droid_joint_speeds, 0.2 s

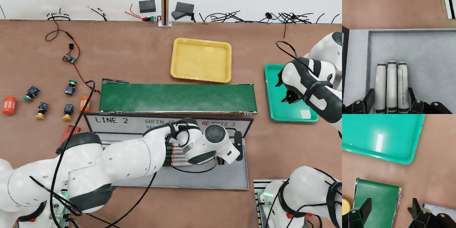R joints -31 -26 33 -146 18 123 70, 412 -495 241, 0 1 -100, -98 -17 0, 70. L joints -76 59 2 -70 -12 145 27, 199 -276 23, -2 -31 -95, -100 5 0, 58. Camera 7 3 1092, 34 -3 -94, -1 -100 3

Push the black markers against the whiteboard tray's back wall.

[0.00, 0.00, 0.00, 0.00, 0.00, 0.00, 0.00, 0.21, -0.01, -0.16, 0.02, -0.07, 0.01, -0.08, -0.02, 0.34]
